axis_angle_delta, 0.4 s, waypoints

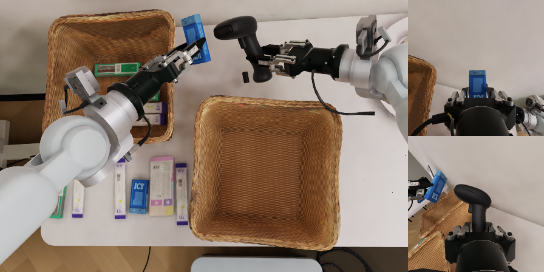R 721 10 181, 29 87 -40, 71 -48 -52, 35. L 701 127 295, 71 -56 -43, -15 -71 69, 43. Camera 433 45 905, 15 10 -98, 0 -99 -10

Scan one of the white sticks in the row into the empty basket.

right position: 0.0 0.0 0.0; rotation: 0.66 -0.14 0.74 0.1; gripper: 0.0
left position: 1.3 -1.2 -0.4; rotation: -0.67 -0.64 0.39 0.5; gripper: 3.9
